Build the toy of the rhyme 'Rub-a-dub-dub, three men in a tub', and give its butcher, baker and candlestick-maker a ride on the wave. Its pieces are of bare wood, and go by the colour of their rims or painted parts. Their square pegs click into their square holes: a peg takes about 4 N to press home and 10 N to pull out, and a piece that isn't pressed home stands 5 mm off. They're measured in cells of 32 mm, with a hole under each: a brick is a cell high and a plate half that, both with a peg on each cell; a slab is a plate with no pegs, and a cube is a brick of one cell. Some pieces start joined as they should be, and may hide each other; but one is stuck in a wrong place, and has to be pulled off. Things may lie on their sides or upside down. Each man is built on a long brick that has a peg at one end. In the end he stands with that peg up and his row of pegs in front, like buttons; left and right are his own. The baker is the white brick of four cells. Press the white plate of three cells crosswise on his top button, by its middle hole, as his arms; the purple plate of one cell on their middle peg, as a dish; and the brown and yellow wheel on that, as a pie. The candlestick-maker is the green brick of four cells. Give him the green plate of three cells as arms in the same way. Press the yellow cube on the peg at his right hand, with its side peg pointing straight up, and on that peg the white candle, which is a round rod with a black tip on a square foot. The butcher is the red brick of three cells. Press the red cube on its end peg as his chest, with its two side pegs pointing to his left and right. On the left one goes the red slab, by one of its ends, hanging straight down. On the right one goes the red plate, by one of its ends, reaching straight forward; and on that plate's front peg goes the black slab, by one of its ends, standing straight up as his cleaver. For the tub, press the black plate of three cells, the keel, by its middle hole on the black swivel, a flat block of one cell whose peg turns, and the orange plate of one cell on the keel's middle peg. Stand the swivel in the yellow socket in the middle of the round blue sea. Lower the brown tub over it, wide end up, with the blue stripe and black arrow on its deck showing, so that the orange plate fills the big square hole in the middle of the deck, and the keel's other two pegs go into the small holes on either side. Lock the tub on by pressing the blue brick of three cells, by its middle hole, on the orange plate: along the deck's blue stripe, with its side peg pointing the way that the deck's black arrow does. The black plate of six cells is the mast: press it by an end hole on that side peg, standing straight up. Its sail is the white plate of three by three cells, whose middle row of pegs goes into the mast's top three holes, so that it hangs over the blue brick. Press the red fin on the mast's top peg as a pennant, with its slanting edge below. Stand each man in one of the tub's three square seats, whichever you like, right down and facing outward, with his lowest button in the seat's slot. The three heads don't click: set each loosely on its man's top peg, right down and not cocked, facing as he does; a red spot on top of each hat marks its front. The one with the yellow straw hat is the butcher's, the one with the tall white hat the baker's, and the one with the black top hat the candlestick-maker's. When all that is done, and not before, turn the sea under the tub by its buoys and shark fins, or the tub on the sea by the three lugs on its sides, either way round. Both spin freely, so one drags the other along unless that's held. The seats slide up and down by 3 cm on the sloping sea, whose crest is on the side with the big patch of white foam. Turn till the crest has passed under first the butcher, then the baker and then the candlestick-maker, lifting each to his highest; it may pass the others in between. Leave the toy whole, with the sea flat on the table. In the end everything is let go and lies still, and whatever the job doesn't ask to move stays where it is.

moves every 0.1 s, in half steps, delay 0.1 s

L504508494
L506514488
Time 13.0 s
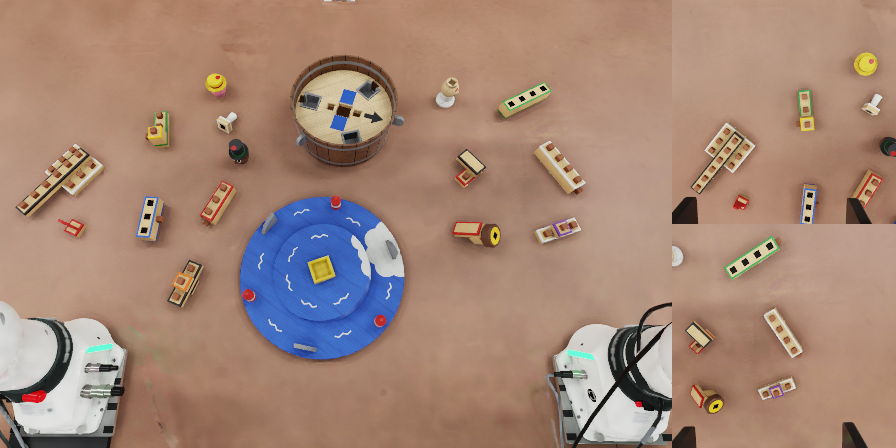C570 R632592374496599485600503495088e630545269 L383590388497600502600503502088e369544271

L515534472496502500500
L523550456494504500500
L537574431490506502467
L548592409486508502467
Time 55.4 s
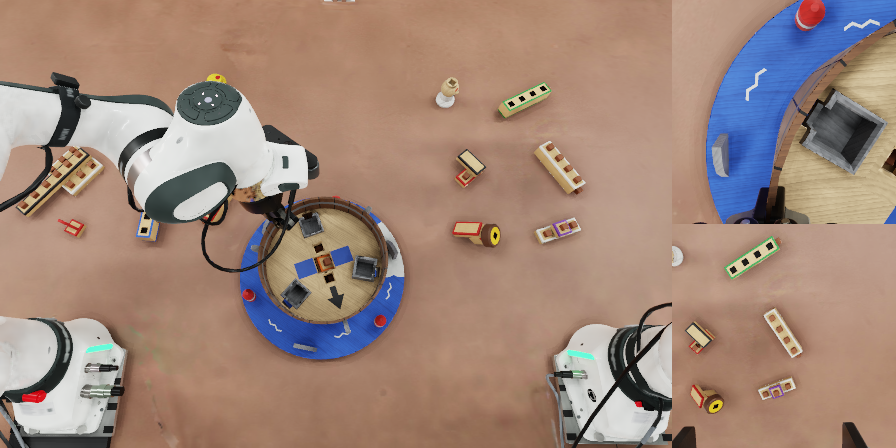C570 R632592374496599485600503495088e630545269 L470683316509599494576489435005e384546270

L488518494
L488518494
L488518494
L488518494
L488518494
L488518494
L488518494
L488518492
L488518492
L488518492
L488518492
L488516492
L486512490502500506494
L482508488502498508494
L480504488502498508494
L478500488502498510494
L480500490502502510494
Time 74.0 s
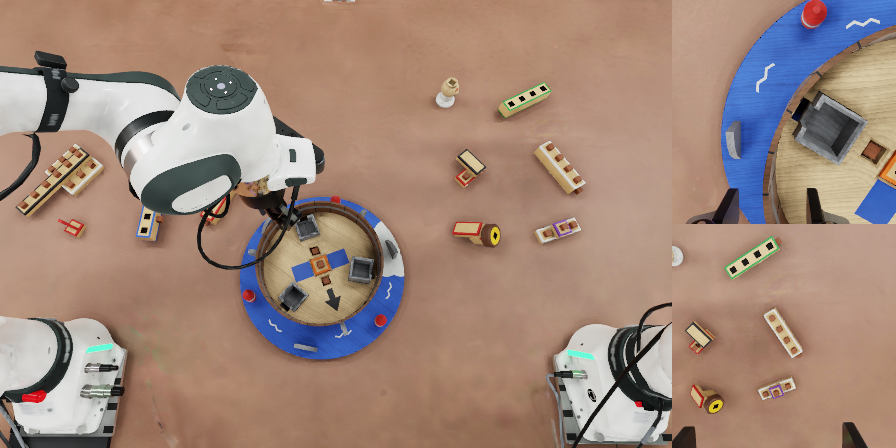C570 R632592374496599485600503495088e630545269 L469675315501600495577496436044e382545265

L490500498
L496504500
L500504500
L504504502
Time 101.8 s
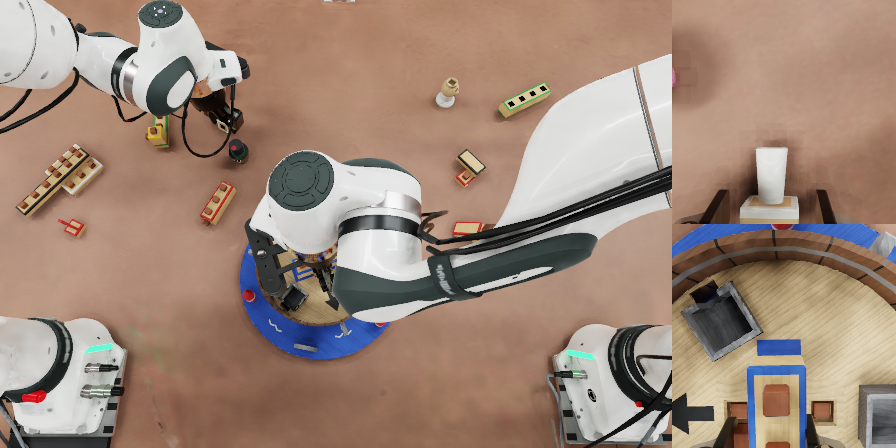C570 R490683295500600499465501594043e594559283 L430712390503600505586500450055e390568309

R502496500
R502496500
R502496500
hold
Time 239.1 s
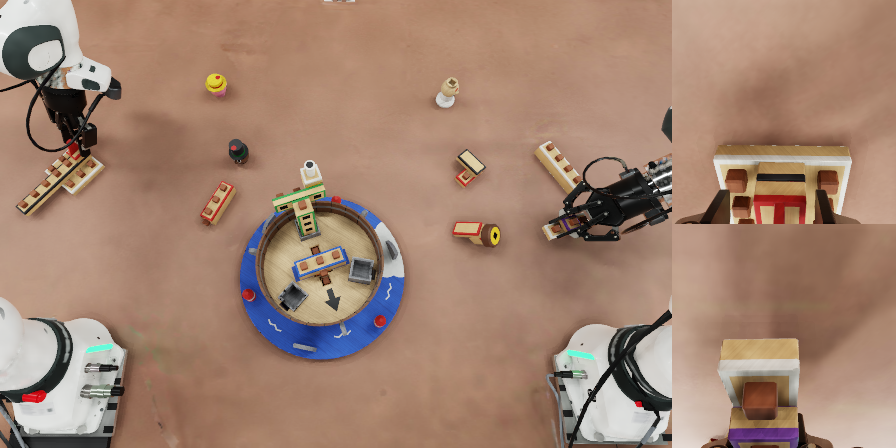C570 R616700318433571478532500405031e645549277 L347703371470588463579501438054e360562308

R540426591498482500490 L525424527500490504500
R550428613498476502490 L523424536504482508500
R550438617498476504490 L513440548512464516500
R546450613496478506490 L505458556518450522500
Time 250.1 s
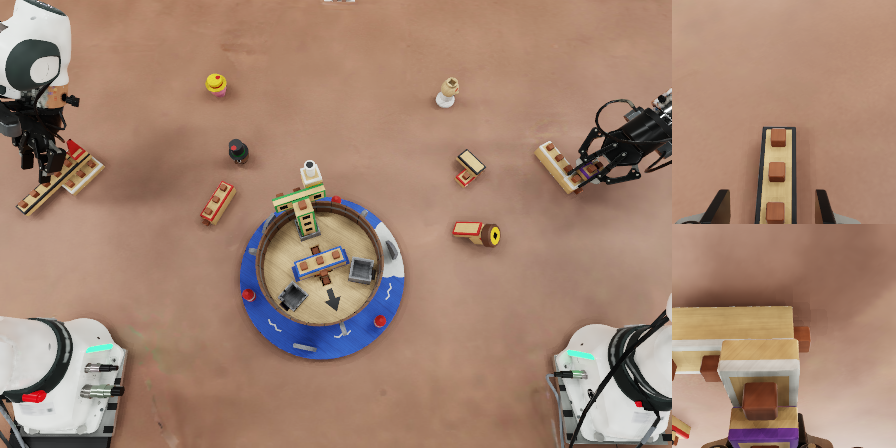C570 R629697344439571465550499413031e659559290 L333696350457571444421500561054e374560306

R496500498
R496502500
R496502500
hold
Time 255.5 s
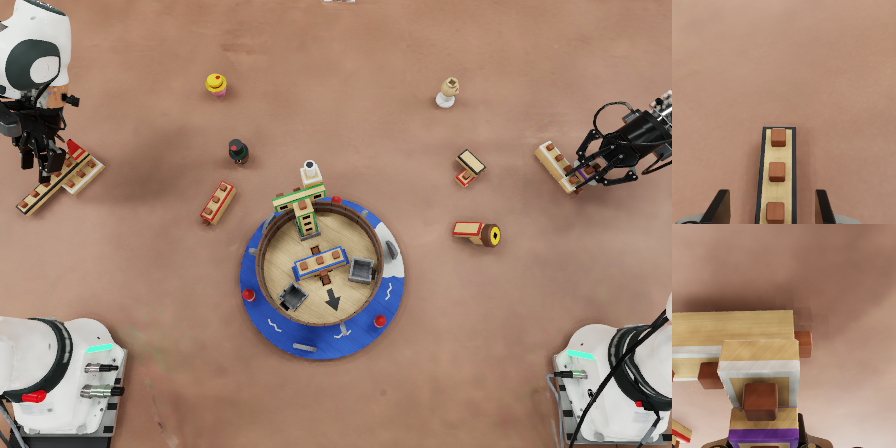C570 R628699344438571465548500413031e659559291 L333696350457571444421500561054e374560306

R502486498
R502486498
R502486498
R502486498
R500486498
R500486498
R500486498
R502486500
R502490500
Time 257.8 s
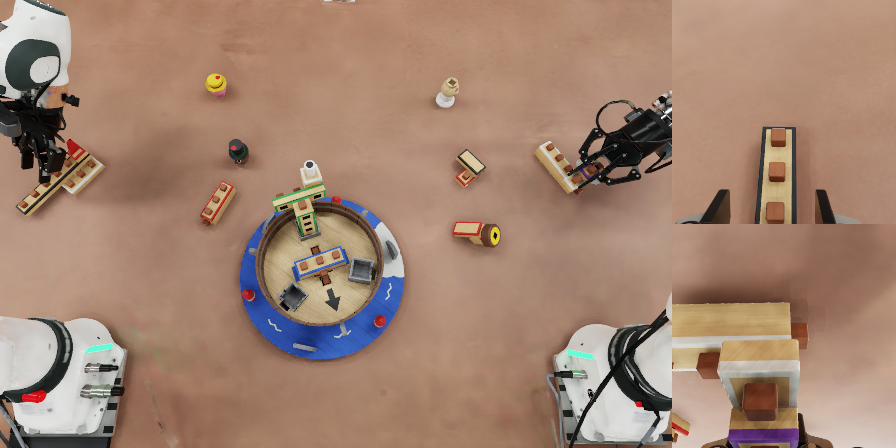C570 R629697344438570464549499413031e659559290 L333696350457571444421500561054e374560306

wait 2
R500504504
R502506506
R502508506
R502512506
R502512506
R502512506
R502512506
R502514506
R502514504
R500514504
R498512502
R498510502
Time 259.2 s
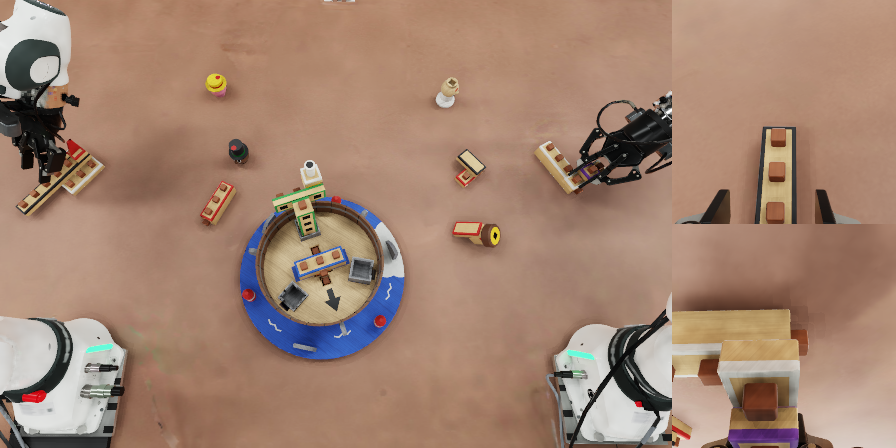C570 R629698344438570465549500413031e659559290 L333696350457571444421500561054e374560306

R498508502
R500506502
R500506502
R502506502
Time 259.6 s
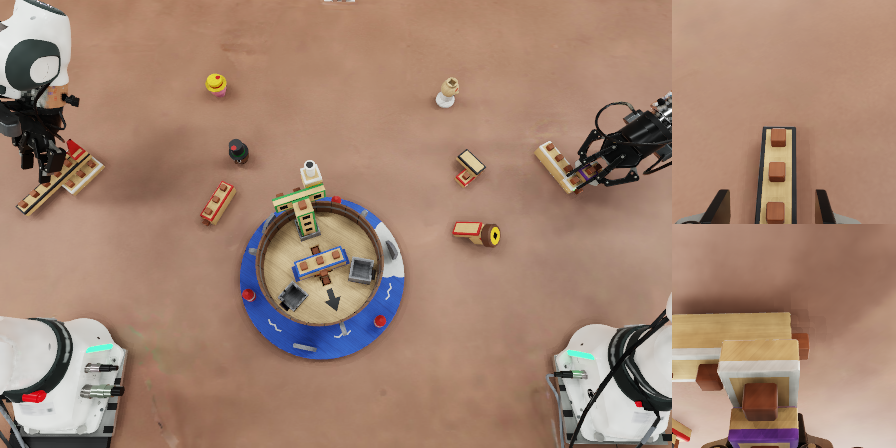C570 R629699344437570465548500413031e659560291 L333696350457571444421500561054e374560306

R502506504
R502504504
R502504504
R502506504
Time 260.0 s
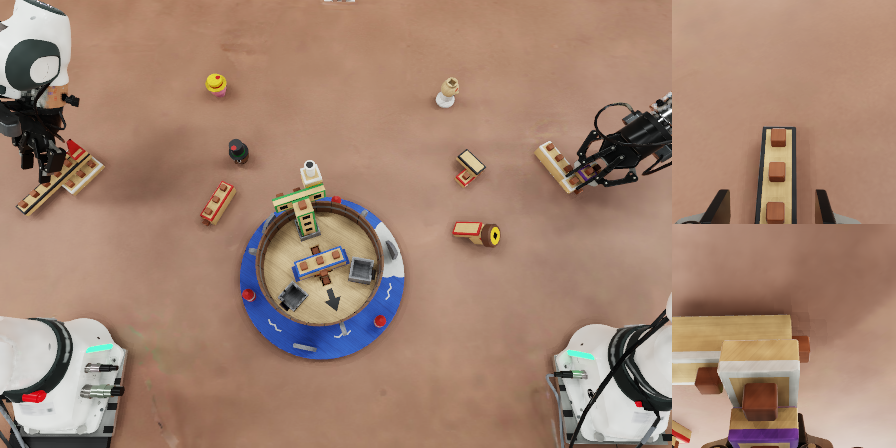C570 R629700344437570465548500413031e660560291 L333696350457571444421500561054e374560306

R502508502
R502512502
R502512502
R502512502
R502512502
R502512502
R502510502
R502508502
hold
R500496502
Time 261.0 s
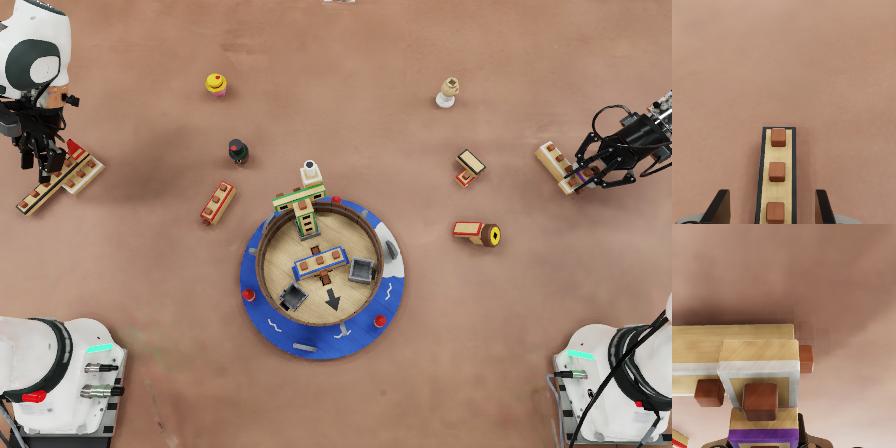C570 R629702344438570465549500413031e661561292 L333696350457571444421500561054e374560306

R500494502
R500494502
R500494502
R500494500
R500494500
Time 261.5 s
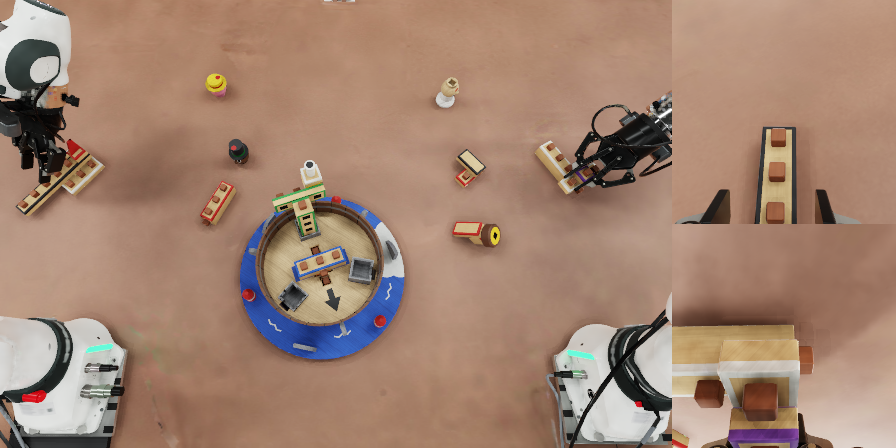C570 R629702345438570465549500413031e661561292 L333696350457571444421500561054e374560306

R500494498
R500494498
R500496498
R500496498
R500502498
R500508496
R500514496
R500520496
R500518496
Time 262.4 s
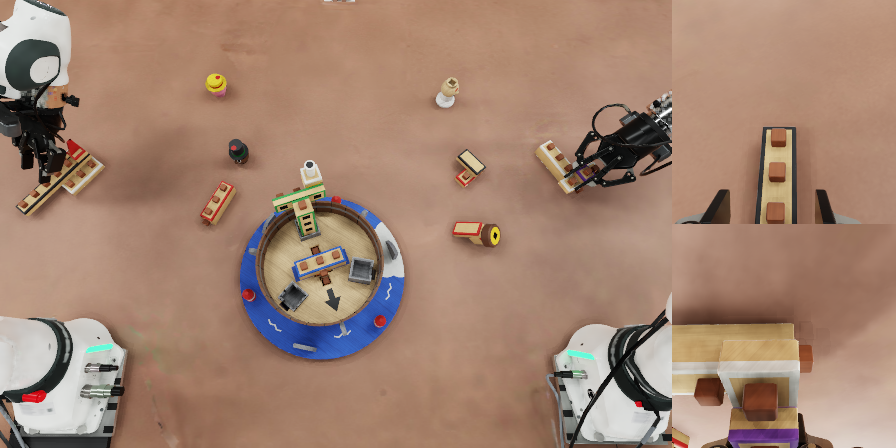C570 R629701345438570465549500413031e661561293 L333696350457571444421500561054e374560306

R500524496
R500528496500504500490
R498528496
R498526496
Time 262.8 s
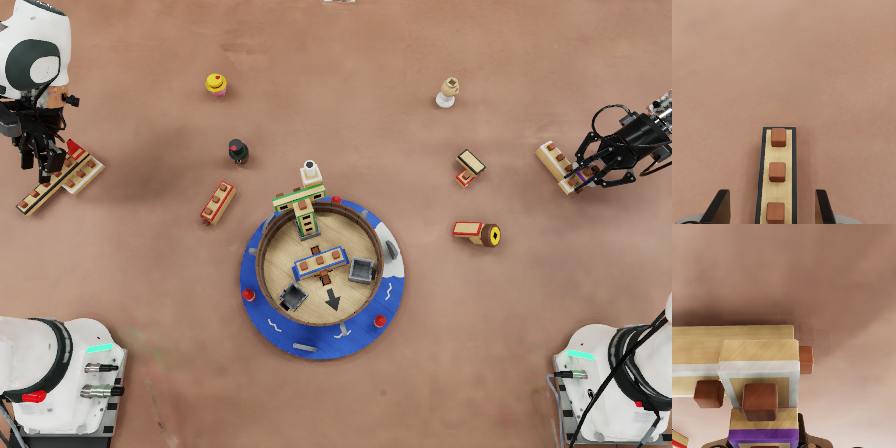C570 R629702344438570464549500413031e661561293 L333696350457571444421500561054e374560306

R498524498
R496522498
R496522498
R496522498
R496522498
R496522498
R496522498
R496522498
R496522498
R496522498
R496522498
R498516498 L496508496
R498512498 L492514492
R498508498500500500490 L484530480
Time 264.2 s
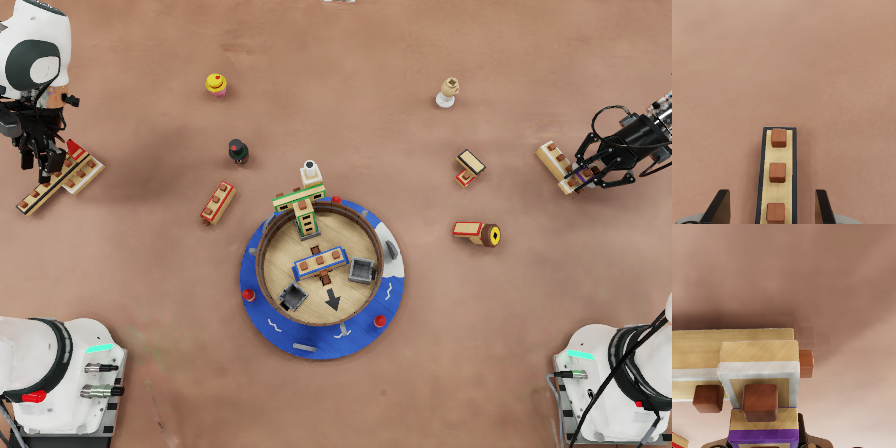C570 R629702344438570465549500413031e661562293 L333697349457571444421501561054e374560306

R500504498 L473544473
R500504498500500500524 L467556469
R500504498500500500524 L461562467e514520524
R500504498500500500524 L463558473e521524526
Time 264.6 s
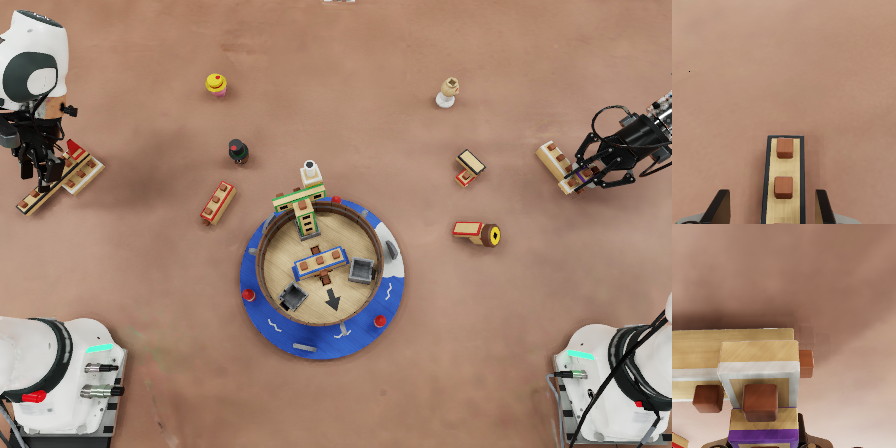C570 R629702344438570465549500413035e661562293 L331701345459571443420502560054e373561306

R500504498500500500517 L466552479
R502498502500500500505 L474542489
R506492506 L480536496
R514482510 L484526502
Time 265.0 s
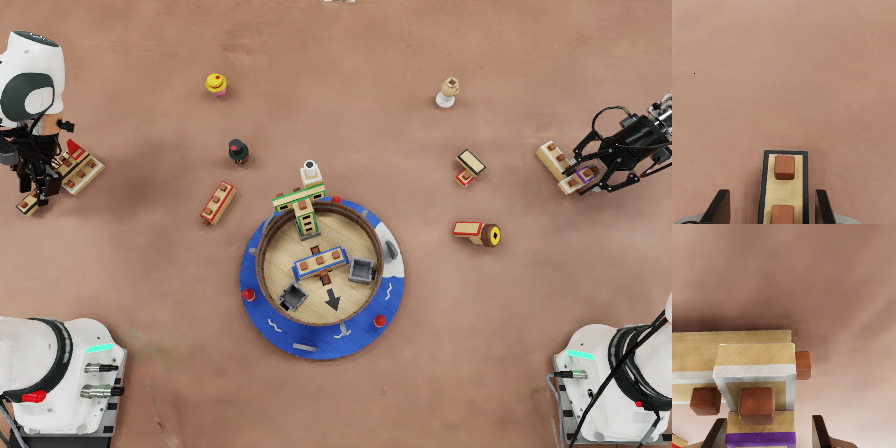C570 R630703344438570465549499413055e661562293 L327706340459571443420501559054e374562308

R522474514 L486520506e534522519
R538454521 L486516508e536520517
R549436525 L490516510
R540424519500490500500 L496518510
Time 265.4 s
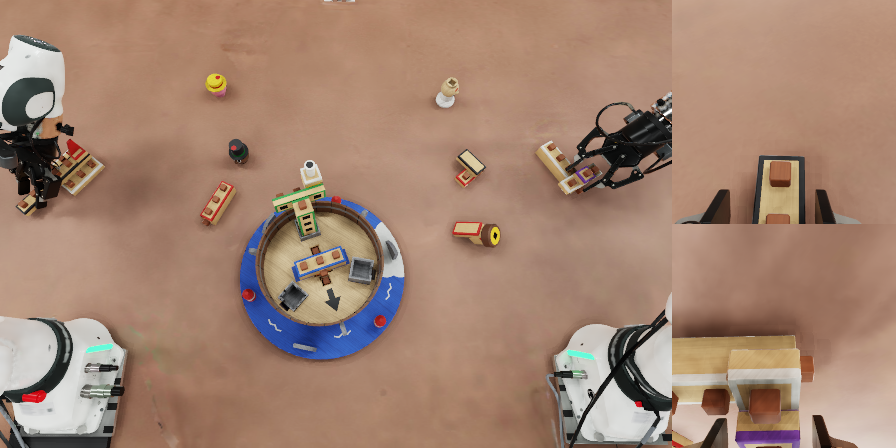C570 R632701347438570465549500413055e661562293 L326707339457571444420499560054e375562308

R526416509502482500500 L496518510
R488420488504466500520 L494516508
R453426471506450500520 L492512508e528518513
R425442458510432500519 L494506508e526514509
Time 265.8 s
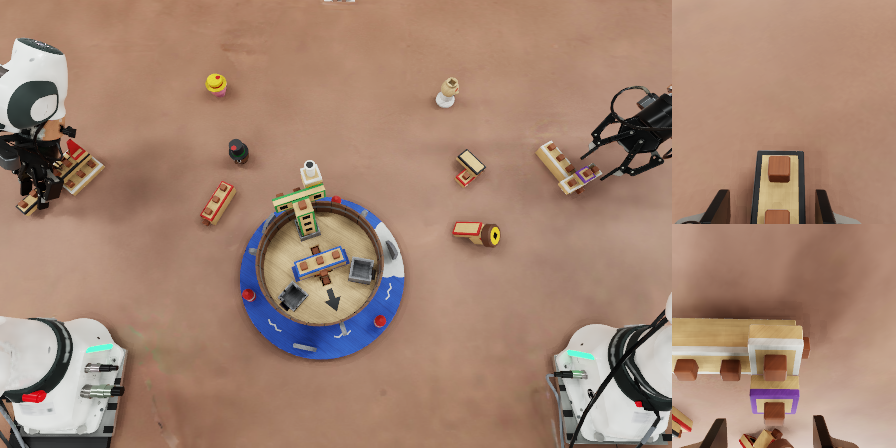C570 R635693348441570460556500417063e659560292 L326709339457571444421500561054e378564309

R409454450512420500507 L498500510
R407466446514412500500 L500498508
R413474442514410502500 L502498504
R423478440514408502500
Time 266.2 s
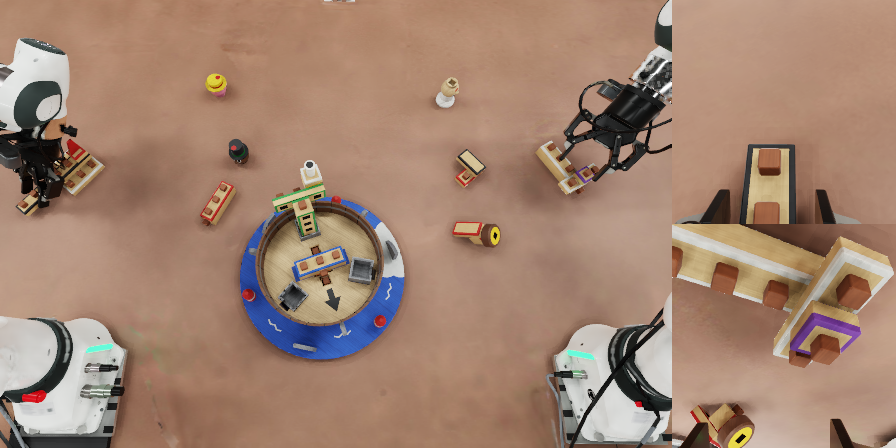C570 R622688344459573445583504444076e651558292 L325709341456571445421500562054e381566311

R431480441514408502500 L500496494e512502498
R437480443514408502500 L500496494e514502498
R439480447512408502500 L500498494
R441480449512408500500 L502500496
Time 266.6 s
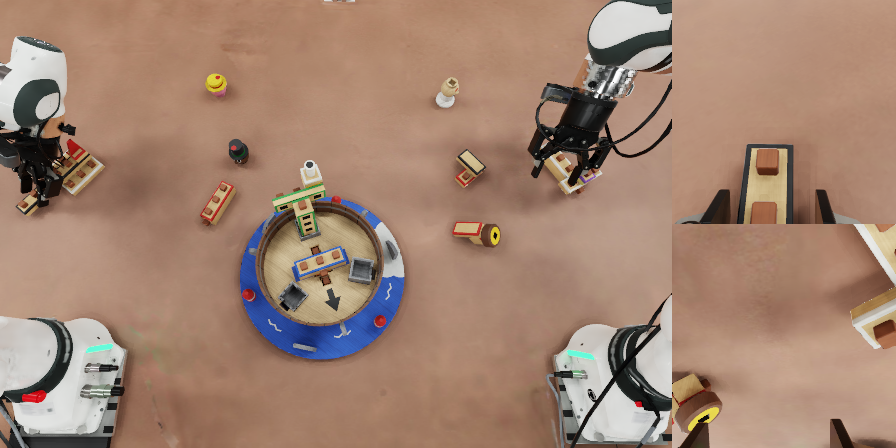C570 R608688338486577437599508486076e642556294 L325709341457571444421500561054e382566311

R441482451512408500500 L504502494
R441482451514408500500 L502502494
R441484453514408500500 L500500494
R439486453516408500500 L500498496e514502498
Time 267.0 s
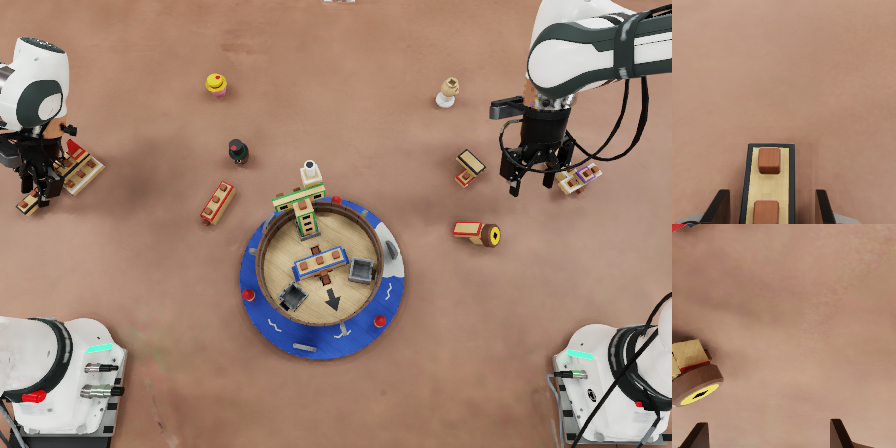C570 R596687331513580441595508531076e634555293 L325709341457571444421500561054e383566311

R437488457516408502500 Le516502498
R435488457514414502500
R437488461514418500500
R445488467512430500500
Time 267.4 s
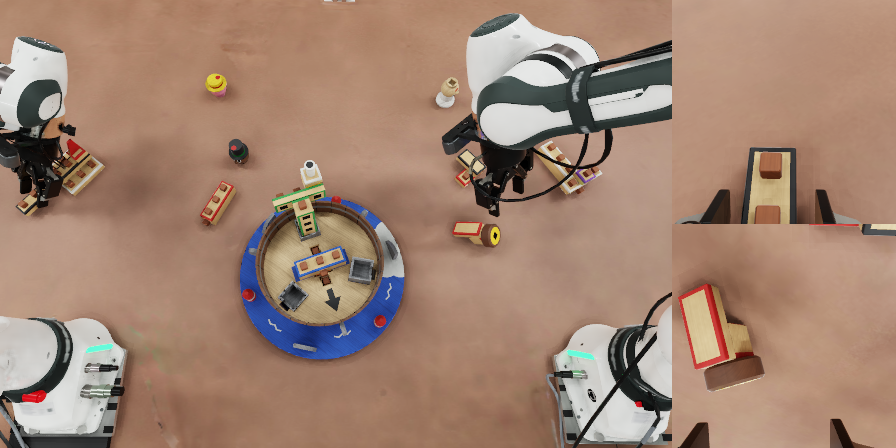C570 R583687325535584457572505569076e625553289 L325708340457571444421500561054e385566310

R449490471512438500500
R468498477508452500500
R480506480508460500500
R504520484506472500500
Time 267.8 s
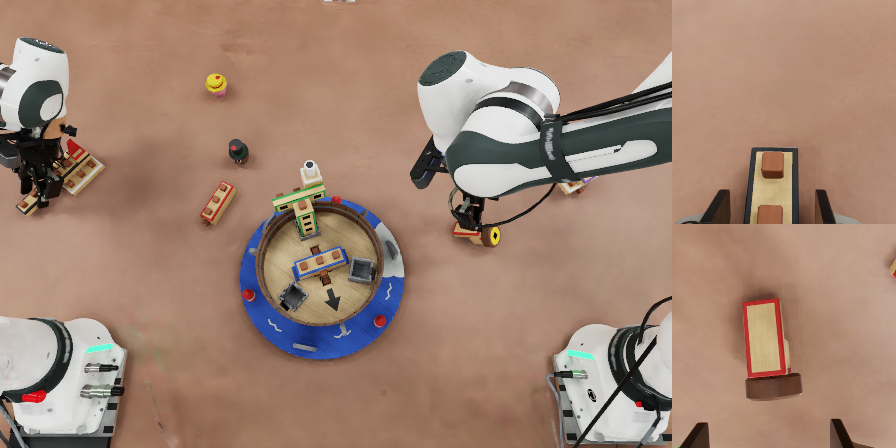C570 R573687320544585473550502587076e620552287 L325709340457571444421500561054e385567310

R520532488504478500500 Le514506502
R528532489502486500500 Le514506502
R528530491500490500500
R520518496
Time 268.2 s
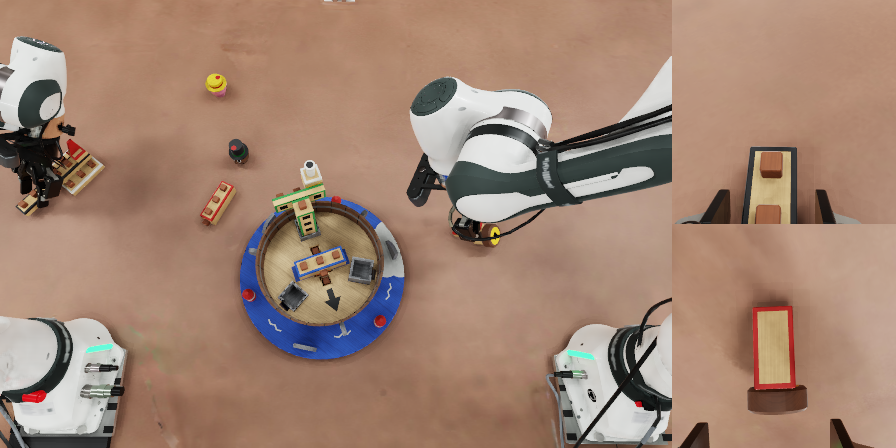C570 R574691318547586479542500591076e618552286 L325709340458571444421501561054e386567310

R512510498
R506504500
R504502500
R504502500
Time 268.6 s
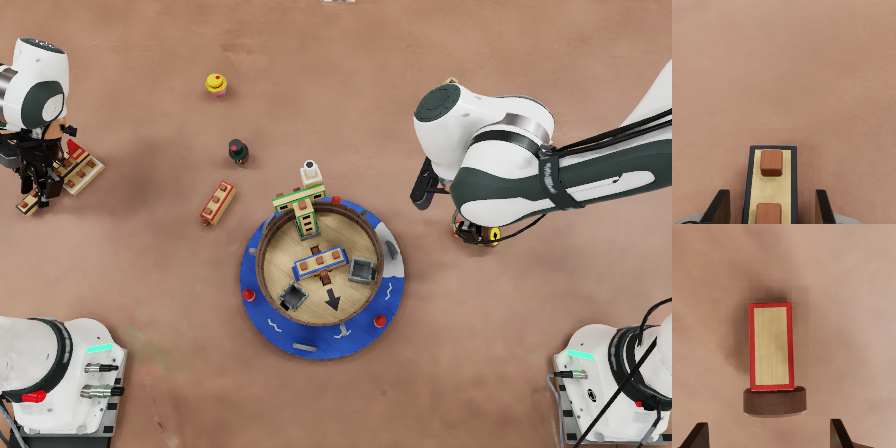C570 R576693317547586479541499591076e619552286 L325709340457571444421500561054e387567311

R504502500
R504502500
hold
hold
hold
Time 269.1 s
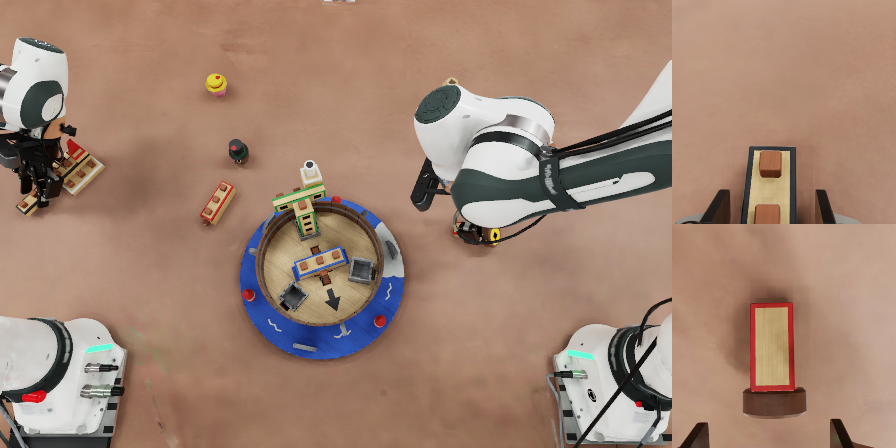C570 R576693317547586479540500592076e619552286 L325709340457571444421500561054e387567311

hold
hold
hold
R502498500502506500500 L500500500500500500460
R504496500504510498500 L500500500500500500460
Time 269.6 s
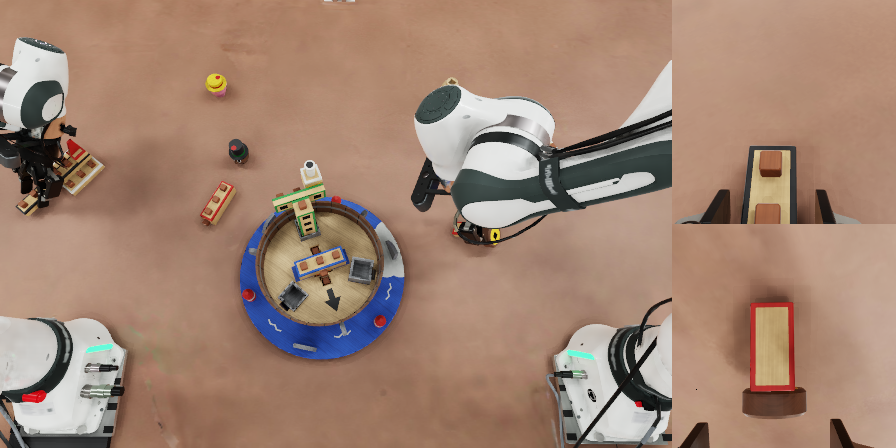C570 R576693317547586479539500592076e619552286 L325709340457571444421500561054e387567311

R506494498508522498500 L500500500500500500460
R506492494510536496500 L500500500500500500462
R508488488516554494500 L500500500500500500468
R510486484520568494500 L500500500500500500468
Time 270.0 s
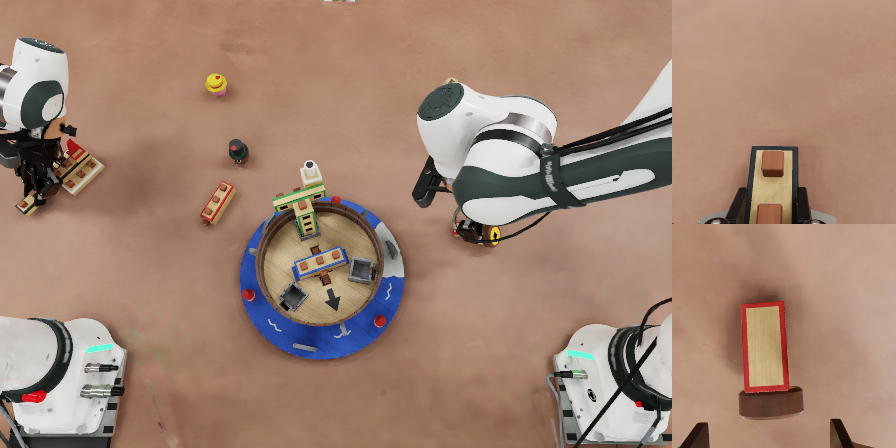C570 R577694317546586478547498588076e619552286 L325709340457571444421500561032e387567311

R512482486522578492500 L500490500500500500468
R514480486524584490500 L500480500
R516480488526588485500 L500452500
R516480488526590483500 L502426498
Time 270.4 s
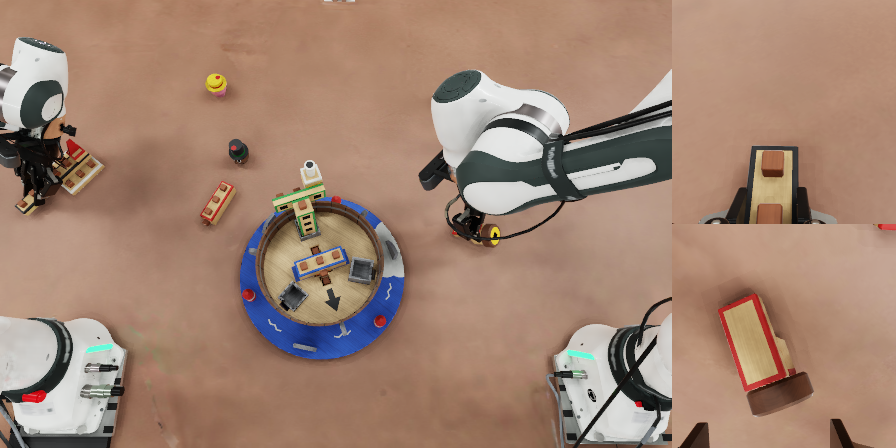C570 R577693316540587470574489566076e619551284 L325708341457571444421500561032e387567310

R514482488524590484500 L518390504494516492490e474432423
R512482488522592484500 L532364509488532484490e456412397
R510484488522592484500 L552344515481552474490
R510484490522592482500 L564338515477564470490
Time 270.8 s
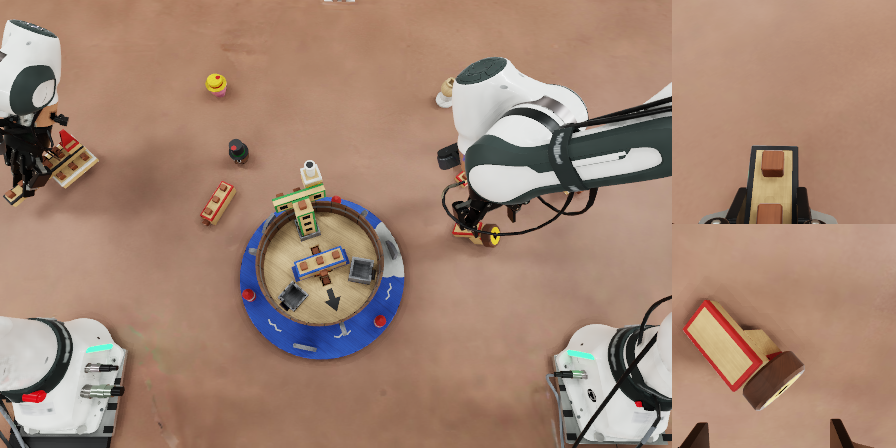C570 R579692315532587463593477528076e619549279 L327697343454570445427505568032e387562304

R510484492520592480500 L572348511475570467490
R508484492518590480500 L574358508475574467490
R508484494518592480500 L580382504473576469490
R506484496516592480500 L584400504473578473490
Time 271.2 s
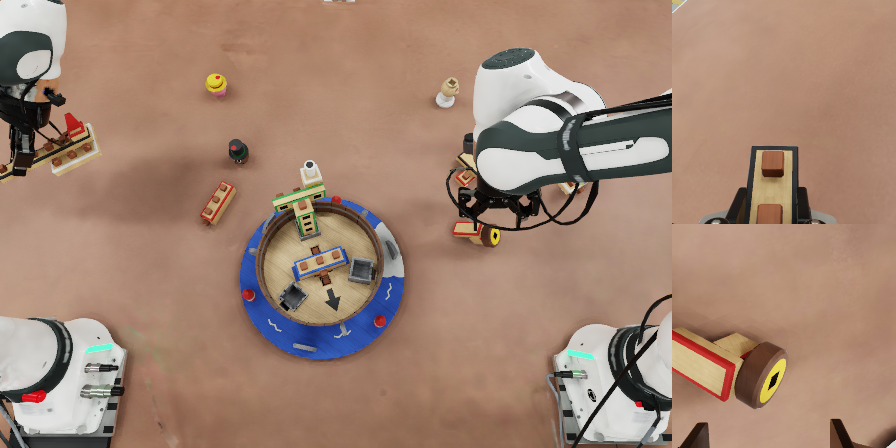C570 R579691314523588459594468484076e619547275 L338678346449571452456526586031e379551289

R508486498516592478500 L588418502472580477490
R508486498514592478500 L590428502472580481490
R508486498512592478500 L588438502470580483490
R508486500512592480500 L584442504470580485490
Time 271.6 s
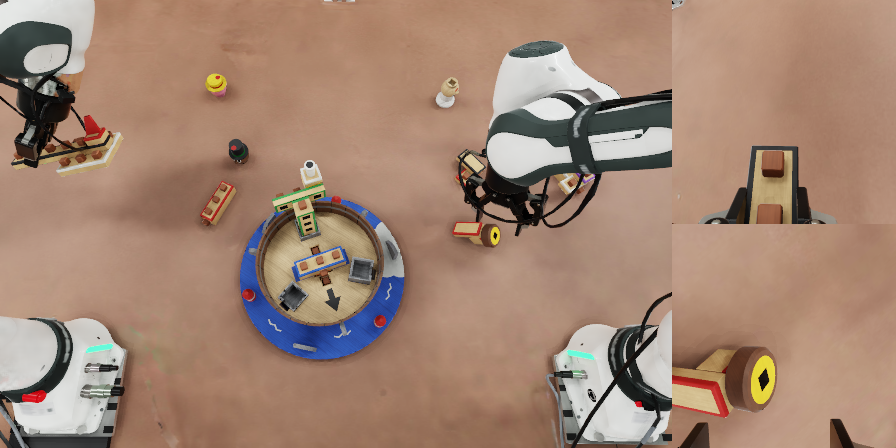C570 R580690314514589457574462445076e619546271 L354670345443573462497545589031e373547279

R510484502510592478500 L582446504470580487490
R510484504510592478500 L580446504472580489490
R512486504508592478500 L580448502472582489490
R510486506508594480500 L578448500472582491490
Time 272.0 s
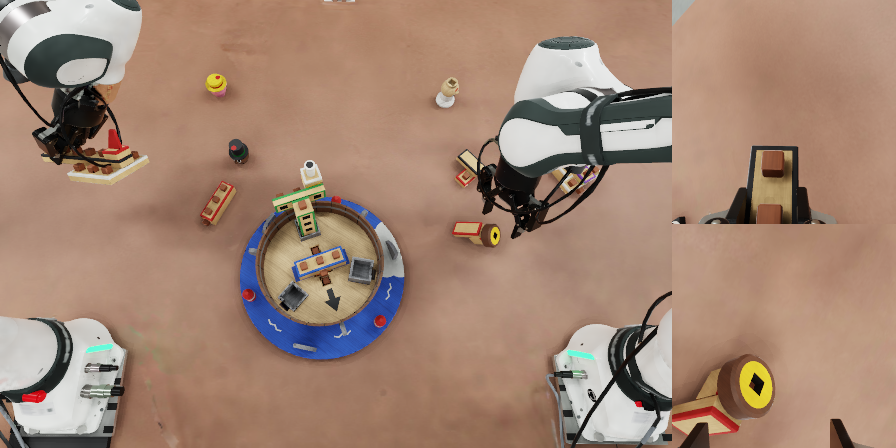C570 R581689315504590457540459418076e618545267 L370667345438573472536558573031e374546276

R512488506506594480500 L578450496470582493490
R514488506506594480500 L578452496470580495490
R516492506504592480500 L578454494470580497490
R516496506502592480500e491496454 L576456496472582497490
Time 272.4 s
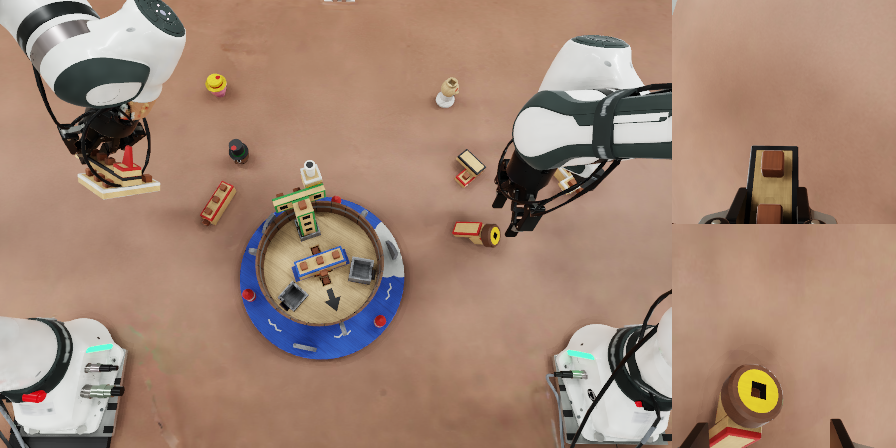C570 R582689317494591460498460408076e617545262 L385665343435574484565565539031e374545273

R512500506502590480500 L576456494472582501490
R508502506500588482500 L578458492472582501490
R500502502500578486500 L578460490472582503490
R498502500500568488500 L580460488474582503490
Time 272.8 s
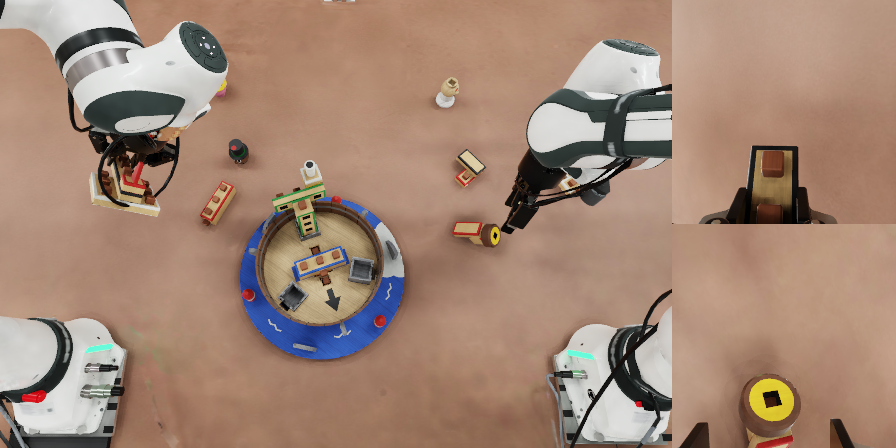C570 R584690319486593465457463418076e617544259 L399664339433574496575567497031e376545271

R496506496500554490500 L580462488474582505490
R496510494500542492500 L584462488476584504490
R494512490500530496500 L586464486476584506490
R490516486498520498500 L586466484476584506490
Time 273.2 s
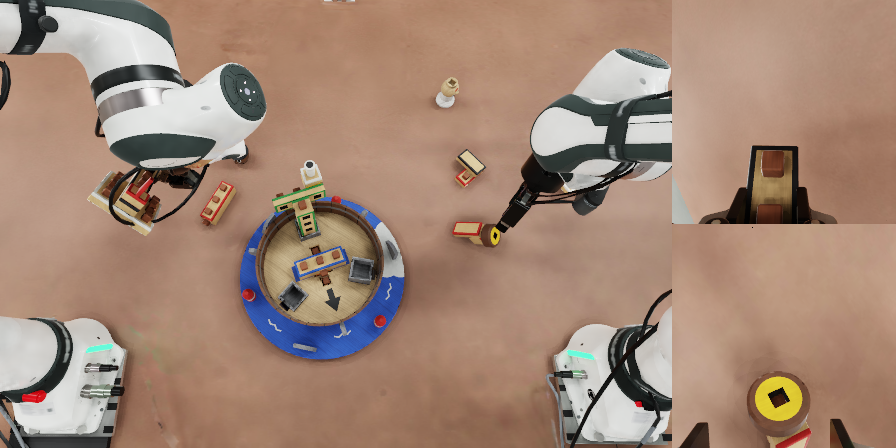C570 R585692319483593469438465430076e617544258 L413663333434574509564563455031e379545268

R486510488498514498500 L588466482476584508490
R484506490498512500500 L588466480478584510490
R482502492498510500500 L590466478478584512490
R482500492496510502500 L592466476480584514490
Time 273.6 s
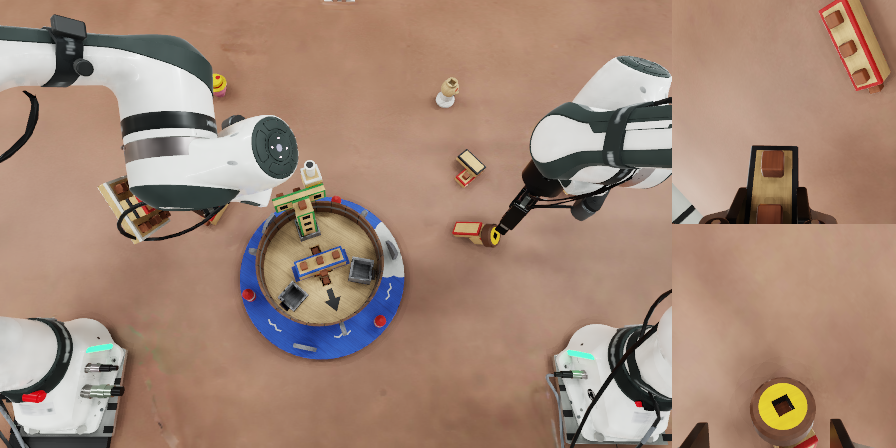C570 R586693319483594470435466432076e616544258 L426663327438575523536553423031e380545266

R482500492496510502500 L595466474482584516490
R482500492496510502500 L597466472482584516490
R486500492496508500500 L601468468484582518490
R490500494 L605468466484582520490
